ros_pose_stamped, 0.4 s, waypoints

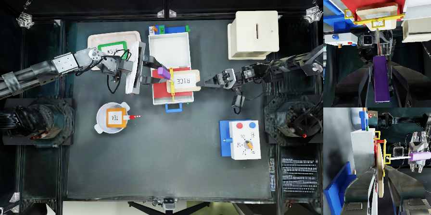R 124 -110 114, -24 97 -2, 0 2 100, 9. L 139 12 218, -11 -83 -55, 99 -12 -2, 21. Camera -9 5 871, 7 2 -100, -1 -100 -2
right_pose: {position: {x: 0.1242, y: -0.1100, z: 0.1135}, orientation: {x: 0.083, y: -0.709, z: -0.695, w: 0.086}}
right_gripper: {position: 0.0094}
left_pose: {position: {x: 0.1392, y: 0.0120, z: 0.2178}, orientation: {x: 0.655, y: 0.587, z: -0.361, w: 0.311}}
left_gripper: {position: 0.0206}

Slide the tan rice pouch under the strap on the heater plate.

right_pose: {position: {x: 0.1241, y: -0.1100, z: 0.1114}, orientation: {x: 0.081, y: -0.710, z: -0.694, w: 0.087}}
right_gripper: {position: 0.0000}
left_pose: {position: {x: 0.1398, y: 0.0092, z: 0.2074}, orientation: {x: 0.658, y: 0.589, z: -0.360, w: 0.301}}
left_gripper: {position: 0.0000}
